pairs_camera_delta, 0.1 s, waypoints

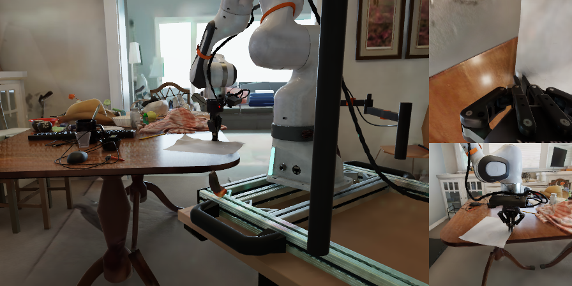R 3 -22 1505, 0 98 22, -31 21 -93, 9. Camera 309, 0 -98 -21

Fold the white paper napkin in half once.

position x=+2 y=-38 z=-17 rotation rx=+3.7 ry=+0.3 rz=-1.4 grip=-9
